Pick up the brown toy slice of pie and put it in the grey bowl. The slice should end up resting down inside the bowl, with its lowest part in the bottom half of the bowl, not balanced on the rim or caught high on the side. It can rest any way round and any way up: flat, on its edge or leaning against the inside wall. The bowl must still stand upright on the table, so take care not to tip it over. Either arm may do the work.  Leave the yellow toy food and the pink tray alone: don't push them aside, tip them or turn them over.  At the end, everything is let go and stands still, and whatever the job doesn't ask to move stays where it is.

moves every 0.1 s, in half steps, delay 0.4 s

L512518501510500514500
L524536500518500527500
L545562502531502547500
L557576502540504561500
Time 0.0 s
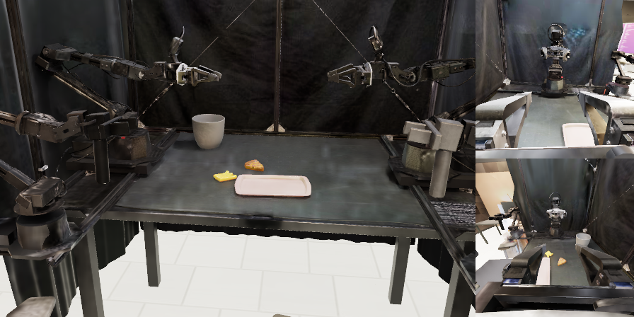C520 R567552580401501516516503599063 L486554590599499488512505599063

L558586503545510569500
L557588505544514571500
L554586503538520572500
L554586503534520571500
L552584502529524571500
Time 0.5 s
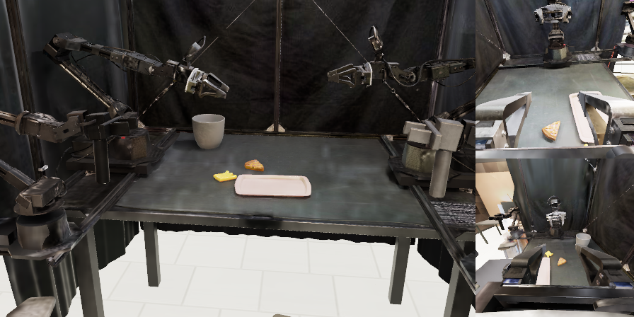C520 R567552580401501516516503599063 L494571590591539490516487598063

L553586500528528572500
L554588503525532573500
L557588502522534571500
L554578503515532563500
L552570502512530557500
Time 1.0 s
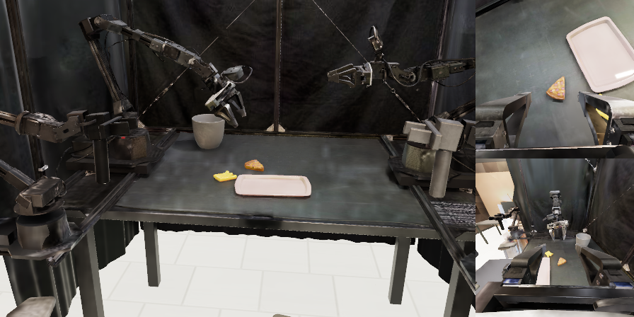C520 R567552580401501516516503599063 L504595591552586495545478586063

L543542500506522538500
L536520500501516523500
L526496501500508507500
L518484502
L514478500
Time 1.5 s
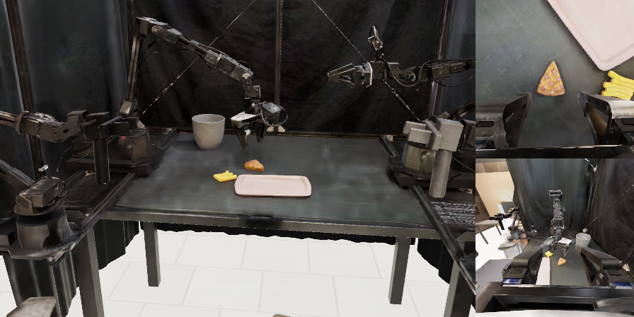C520 R567552580401501516516503599063 L514616591501600501572499570063

L514476497499500494500
L513476499499500494500
L512476501500500493500
L508478498499500494500
L507480500
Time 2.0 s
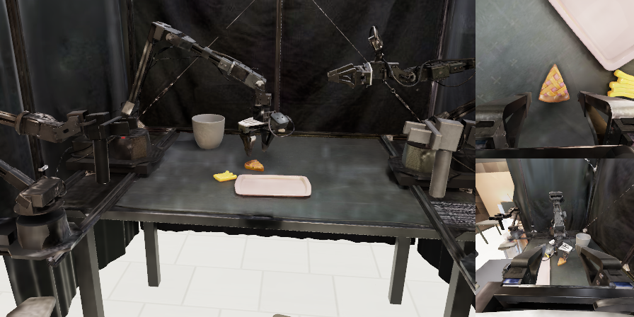C520 R567552580401501516516503599063 L515618592497600501573502568063

L506484499
L503490499
L502494501
hold
hold
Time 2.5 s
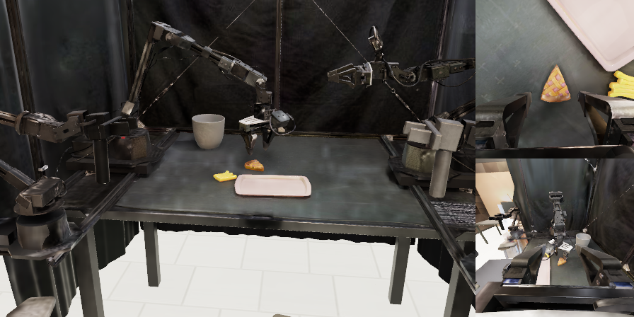C520 R567552580401501516516503599063 L516616592498600501573500568063

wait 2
L499514497
L499528494
L497554493
L490578493
L485586494501500506500
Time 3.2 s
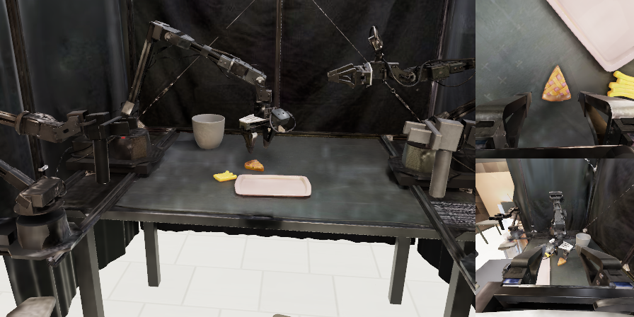C520 R567552580401501516516503599063 L517616592500600501573500568063

L485580494501500506500
L485562494500500507493
L483548496500500507493
L481536496502502508500
L483530496500500507500
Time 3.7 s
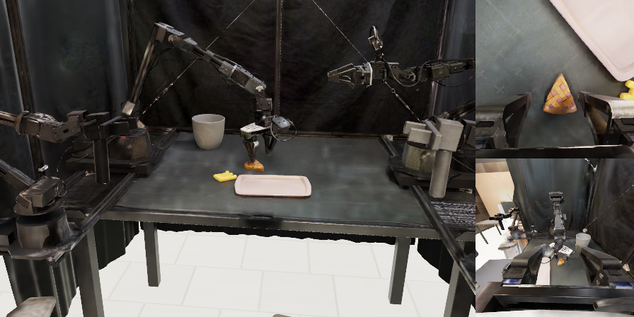C520 R567552580401501516516503599063 L518625591503600500573498568063

L481526496502500508500
L482524498501500506500
L482524498500500507500
L482524498502502508500
L486518495501502506500
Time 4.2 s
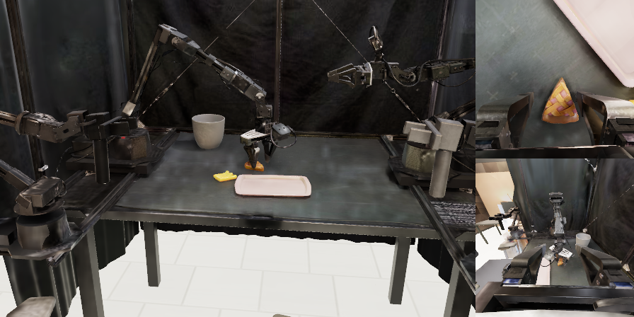C520 R567552580401501516516503599063 L518628591503600500573498568057

L491510496
L497506498
hold
hold
hold
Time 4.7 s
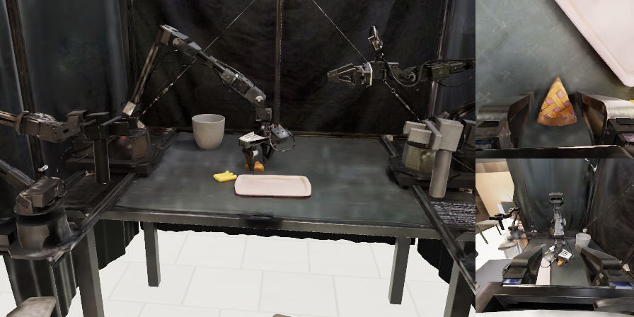C520 R567552580401501516516503599063 L516630591500600500573500568057

hold
L500500500500500500460
L500500500500500500460
L500500500500500500460
L500498500500500500466
L500500500500500500466
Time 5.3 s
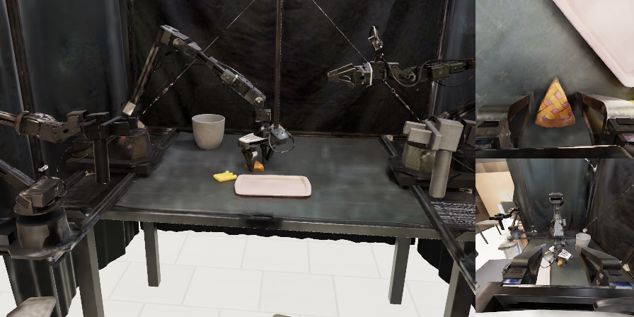C520 R567552580401501516516503599063 L516631591500600500574500568039

L500500500500500500466
L499482502
L499464502
L492422516501496498490
L488382528501492496490
L474366552499486494490
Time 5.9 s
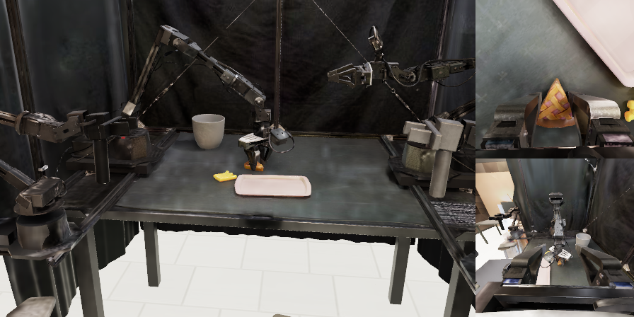C520 R567552580401501516516503599063 L516631591499600500574500568035

L463370576499480494490
L446390597499476494490
L432410606501476496490
L423432610499476497490
L419444615501476498490
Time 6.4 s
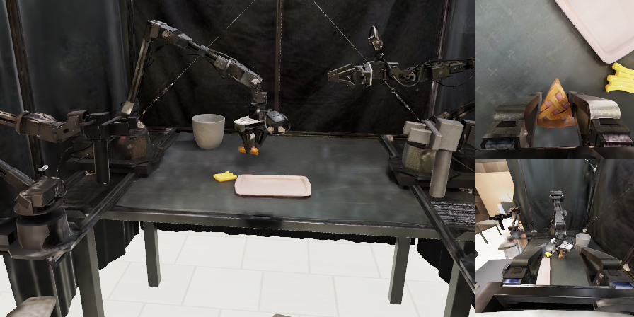C520 R567552580401501516516503599063 L509610599498600501568501573035

L416460620501476498490
L414470618501478498490
L414482618499478497490
L414488618501476498490
L421498608500480500490
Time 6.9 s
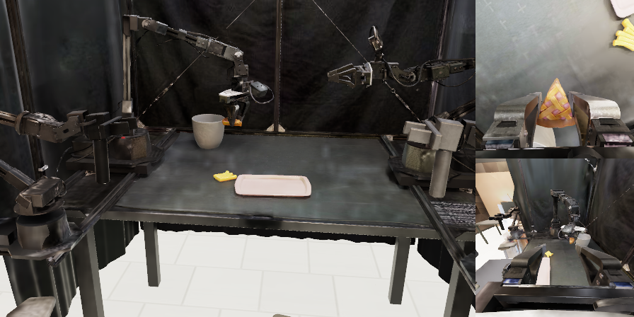C520 R567552580401501516516503599063 L494598620499600501556500583035

L429504597500486500490
L451506568501492498490
L466504547
L484500523
L492496512
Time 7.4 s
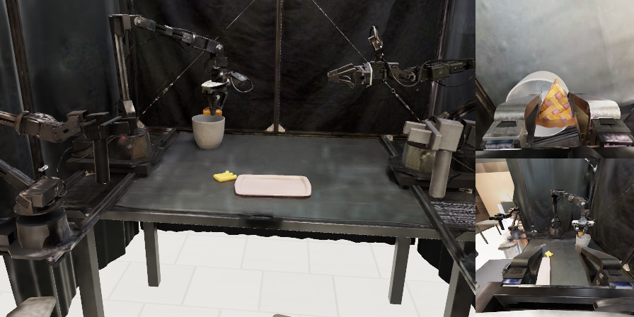C520 R567552580401501516516503599063 L476597644498600500544501590035

L495496507
L498496506
L498496506
L497496505
L499498502
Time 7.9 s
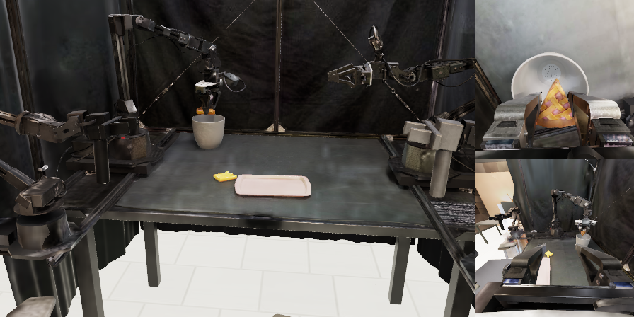C520 R567552580401501516516503599063 L472598650499600501542500591035

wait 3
L503520499
L503542499
L501576498
L499602497
L499600497
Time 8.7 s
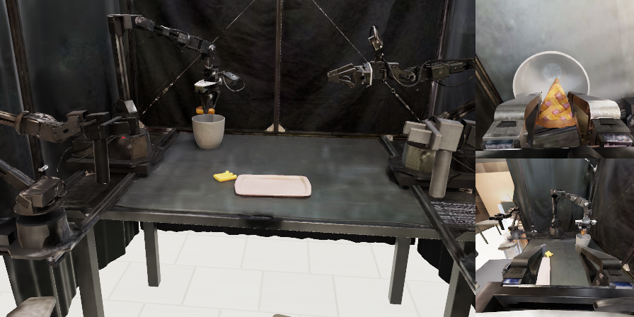C520 R567552580401501516516503599063 L472598650500600501542499591035

L498588496
L498562496
L498546496
L496528495
L495516497
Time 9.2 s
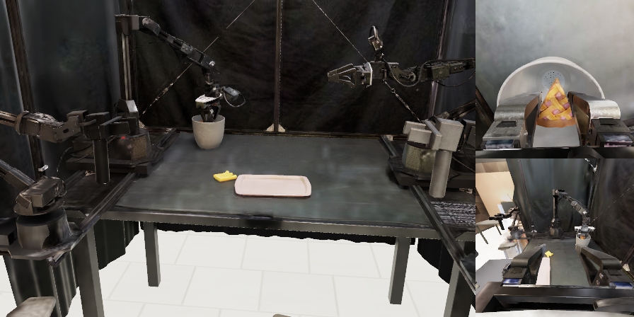C520 R567552580401501516516503599063 L473615650501600502543498590035

L493512495
L496510495
L496510495
L495510497
L498508496
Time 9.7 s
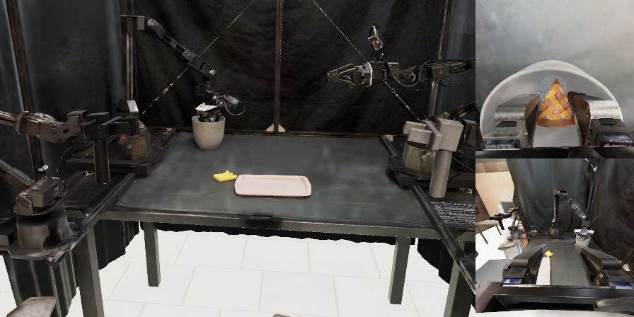C520 R567552580401501516516503599063 L473619650501600502543498590035

L498504496
hold
hold
L500500500500500500514
L500500500500500500508
L500500500500500500506
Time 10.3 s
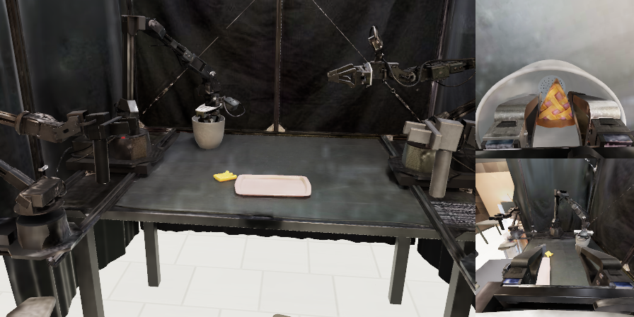C520 R567552580401501516516503599063 L472620650499600501542499591035

hold
L500486500
L500474500
L502438501
L508404506
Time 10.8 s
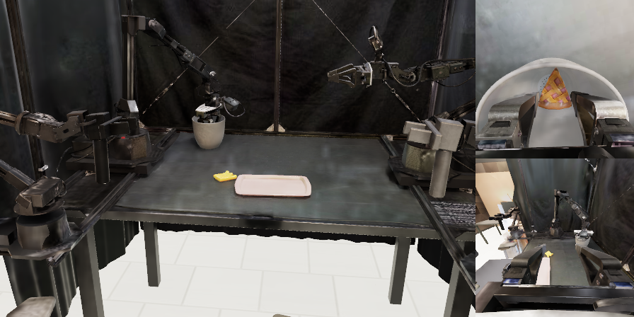C520 R567552580401501516516503599063 L472620650499600501542499591043

L512382508
L513376506
L511398505503502495521
L509422504503502495521
L511450505502502494513
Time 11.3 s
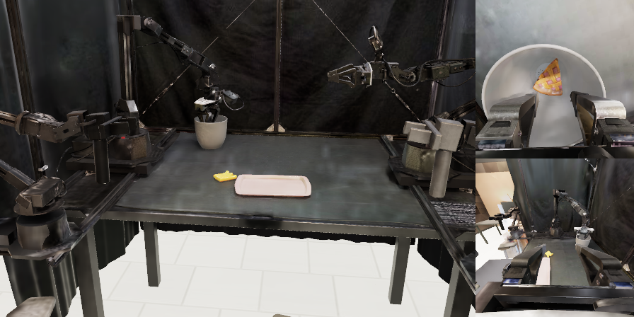C520 R567552580401501516516503599063 L471610649497600499542502591043

L512468503502500494500
L511478505503500495500
L511482505503502495500
L510482507503502495500
L510482507503500495500
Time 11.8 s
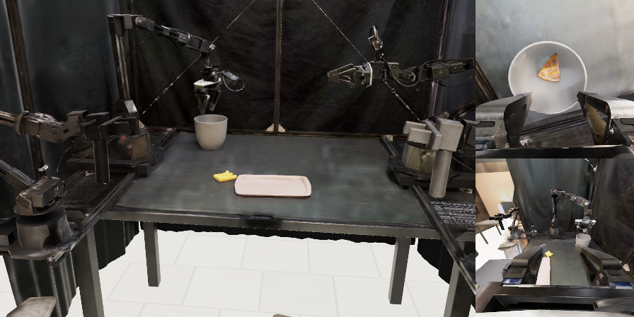C520 R567552580401501516516503599063 L471597649497600499542502591062

L508488506
L506492502
L503496502
hold
hold
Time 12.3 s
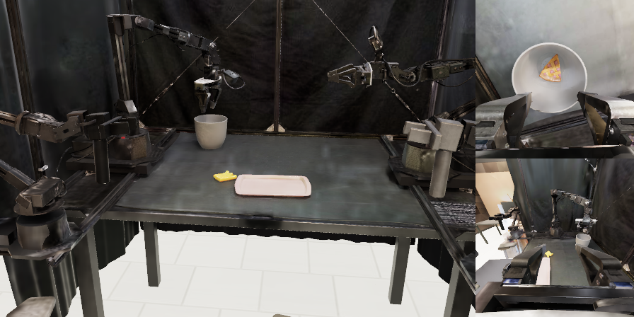C520 R567552580401501516516503599063 L472595650498600500542501591062

hold
hold
hold
hold
hold
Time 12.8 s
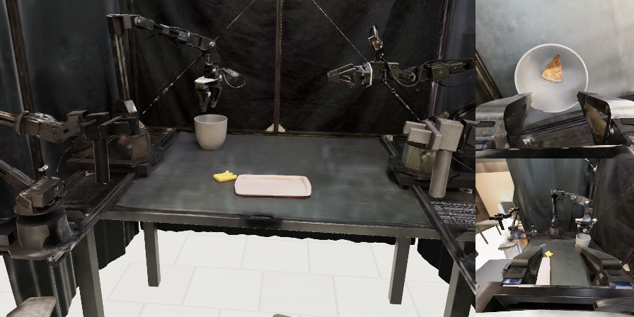C520 R567552580401501516516503599063 L472595650499600500542500591062

hold
hold
hold
hold
hold
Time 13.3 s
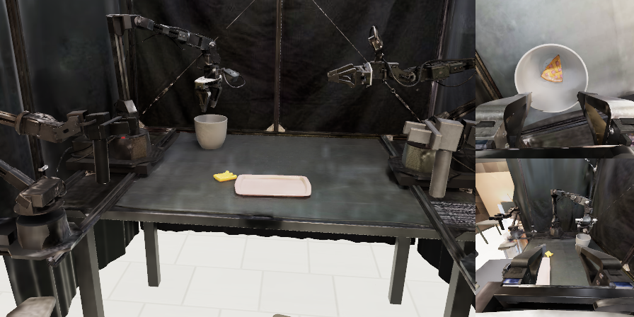C520 R567552580401501516516503599063 L472595650499600500542500591062

hold
hold
hold
hold
hold
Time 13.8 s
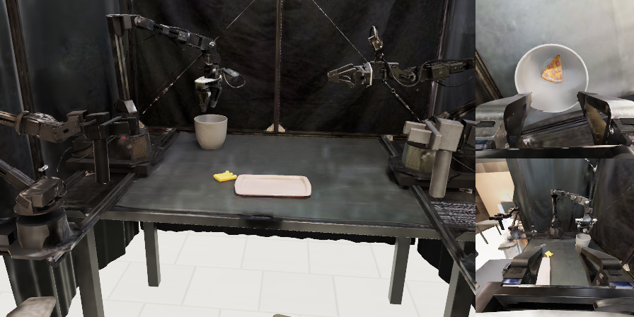C520 R567552580401501516516503599063 L472595650499600500542500591062

done
